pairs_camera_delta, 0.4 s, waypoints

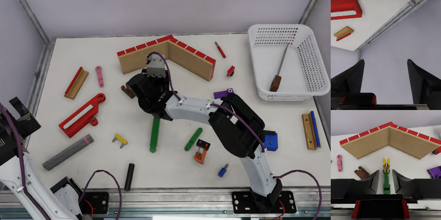R -27 -109 1007, 11 -65 75, 99 8 -8, 42. L -427 62 762, -47 -18 86, -76 57 -30, 89. Camera 929, -3 -50 -87

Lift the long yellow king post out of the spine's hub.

R: position x=+1 y=-1 z=+27 rotation rx=+0.0 ry=-0.8 rz=-0.5 grip=-1 | L: position x=+0 y=+0 z=+0
